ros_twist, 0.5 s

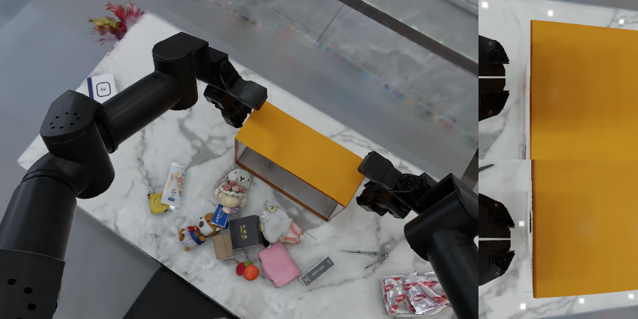R 533 -79 102, 6 32 -95, 100 -1 6, 3. L 535 281 102, 7 -32 -95, -100 -1 -7, 2. Camera 185 57 1122, 24 16 -96, 55 -83 0

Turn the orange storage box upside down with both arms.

right_twist: {linear: {x: 0.001, y: 0.001, z: 0.002}, angular: {x: 0.00, y: -0.01, z: 0.01}}
right_gripper: {position: 0.002}
left_twist: {linear: {x: 0.000, y: -0.002, z: 0.002}, angular: {x: 0.01, y: 0.01, z: 0.00}}
left_gripper: {position: 0.002}
